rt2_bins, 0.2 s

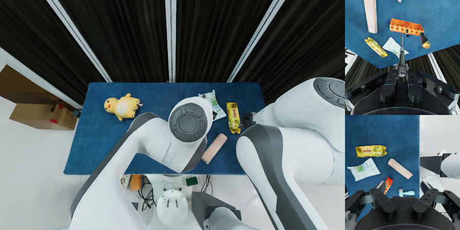R 333 -246 314, 1 0 -100, -100 1 -1, 85. L 453 -92 320, 52 -23 -82, 41 91 1, 14. Camera 193 5 829, 39 2 -92, 6 -100 0

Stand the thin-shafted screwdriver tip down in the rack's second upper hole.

0 128 128 128 128 128 128 0 119 122 117 122 114 132 255
